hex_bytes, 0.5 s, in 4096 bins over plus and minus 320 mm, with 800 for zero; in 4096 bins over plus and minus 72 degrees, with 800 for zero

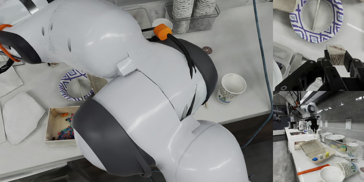R -303 629 498, 1 100 3, -80 2 -59, 30. Camera 802, 0 86 50, 100 0 0

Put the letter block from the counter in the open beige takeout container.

93B4FE87E801806C42FFF
